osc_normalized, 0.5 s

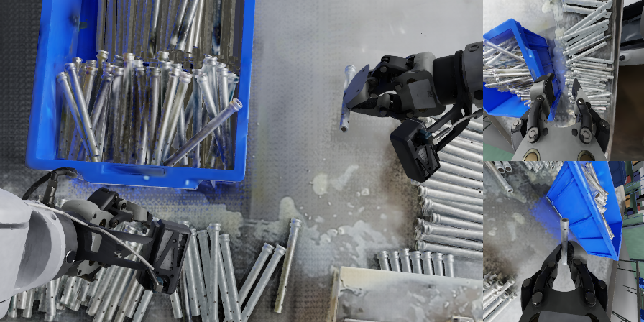R 476 -124 107, -14 85 -52, 57 49 65, 10. L 281 131 153, 16 -36 -92, -96 18 -24, 31. Camera 248 -5 968, 16 1 -99, 9 -100 0

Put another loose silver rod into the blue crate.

[0.127, 0.094, -0.032, 0.243, 0.319, -0.402, 1.00, -0.099, -0.279, -0.243, 0.145, 0.007, -0.554, 0.49]
